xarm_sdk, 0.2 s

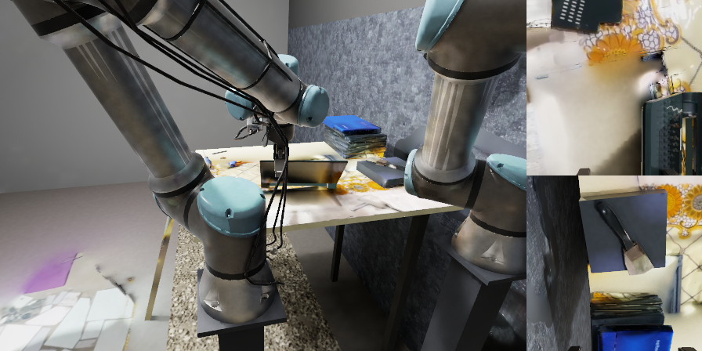R 377 -361 427, 50 0 -87, 1 100 1, 66. L 337 131 125, 30 -7 -95, 93 -22 31, 50. Camera -443 336 462, 89 -18 -41, -20 -98 0
right.set_servo_cartesian([377.0, -360.9, 427.2, 179.7, 29.9, 179.2])
right.set_gripper_position(638)
left.set_servo_cartesian([337.1, 130.8, 124.6, 162.2, -0.1, 76.9])
left.set_gripper_position(485)

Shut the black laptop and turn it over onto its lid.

right.set_gripper_position(637)
left.set_servo_cartesian([320.7, 135.7, 110.1, 159.1, -0.1, 76.9])
left.set_gripper_position(491)
